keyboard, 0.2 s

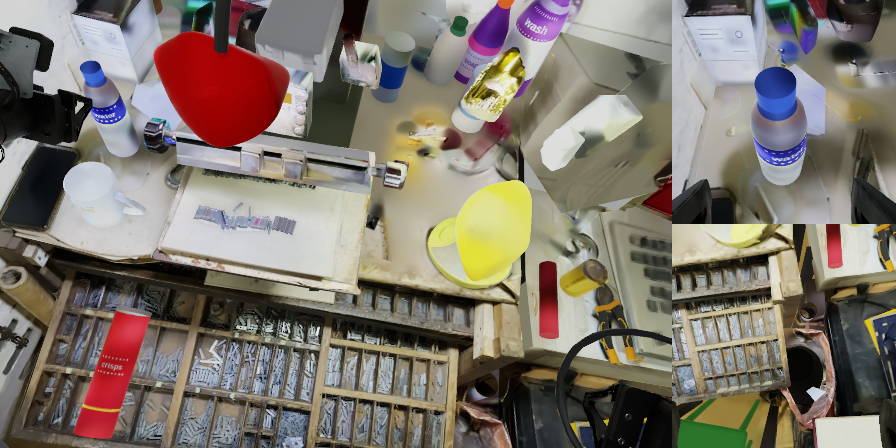R 351 417 41, 11 88 46, 96 1 -26, 98. L -329 518 464, 16 54 83, 98 1 -19, 69. Camera 732, 12 87 48, 99 -13 0

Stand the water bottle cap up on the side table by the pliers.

L> d1 f3 w6 x1
